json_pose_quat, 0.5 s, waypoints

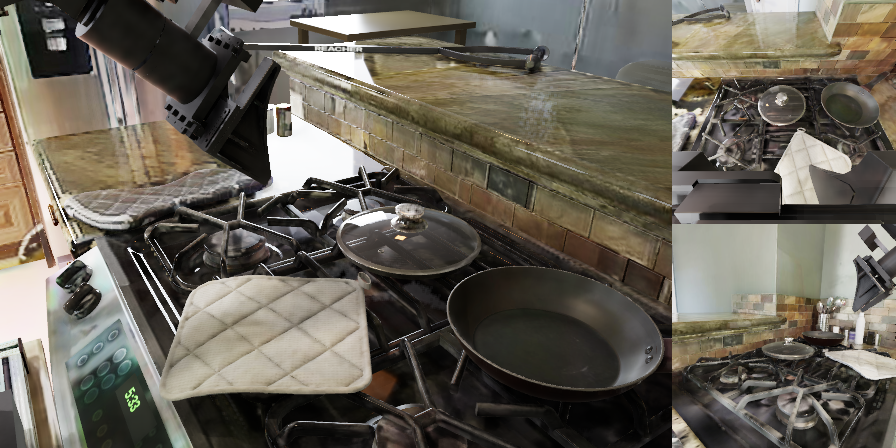R 335 7 233, 76 2 -65, 2 -100 -2, 74. Camera 136 -523 445, 45 77 -45, 86 -50 0
{"arm": {"position": [0.335, 0.007, 0.233], "rotation": [0.011, -0.908, -0.003, -0.420], "gripper": 0.074}}

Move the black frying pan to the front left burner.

{"arm": {"position": [0.347, -0.025, 0.223], "rotation": [-0.033, -0.904, -0.099, -0.415], "gripper": 0.068}}
